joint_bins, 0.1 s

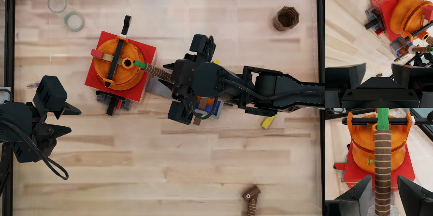R joints -8 96 59 0 8 5, 100 0 161, 27 77 -58, 95 -32 1, 29. L joints 1 56 52 -50 -1 45, -3 204 205, 1 -63 -77, 71 -54 45, 49. Camera -4 4 865, 4 1 -100, -1 -100 -1

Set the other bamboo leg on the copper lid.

129 122 126 125 129 128 89 128 128 128 128 128 128 161
